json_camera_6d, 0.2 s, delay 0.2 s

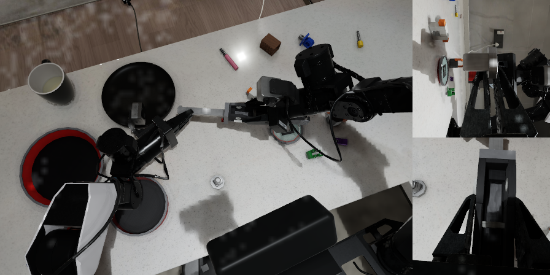R 99 -56 644, -79 13 61, 9 -94 32, 34. L -38 -54 659, 76 -62 19, -3 -32 -95, 6. Camera 718, 0 -32 -95
{"right": {"position": [0.099, -0.056, 0.644], "rotation": [-0.612, -0.306, -0.730, 0.092, -0.944, 0.318], "gripper": 0.034}, "left": {"position": [-0.038, -0.054, 0.659], "rotation": [-0.648, -0.715, 0.262, -0.026, -0.323, -0.946], "gripper": 0.006}}

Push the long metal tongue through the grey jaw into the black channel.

{"right": {"position": [0.099, -0.056, 0.644], "rotation": [-0.611, -0.306, -0.730, 0.093, -0.944, 0.318], "gripper": 0.000}, "left": {"position": [-0.024, -0.053, 0.658], "rotation": [-0.647, -0.719, 0.255, -0.019, -0.319, -0.948], "gripper": 0.000}}
